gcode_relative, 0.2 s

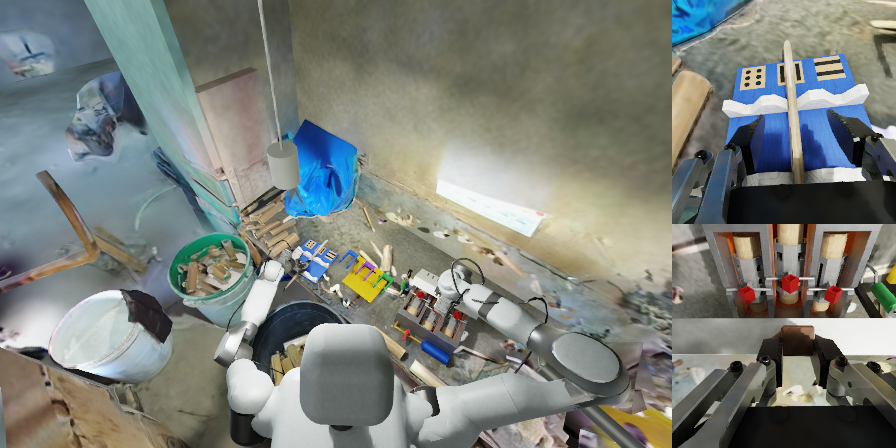R 441 -410 302, 37 -23 -90, 53 84 0, 24. L 748 200 95, 68 -35 -65, -51 -86 -7, 57. Camera -110 18 1335, 67 2 -74, 4 -100 1

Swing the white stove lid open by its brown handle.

T1 G91 G1 X26.5 Y-18.2 Z21.7 A-0.1 B-0.4 C0.2 S17.2
T2 G91 G1 X0.0 Y0.0 Z0.0 A0.0 B0.0 C0.0 S55.4
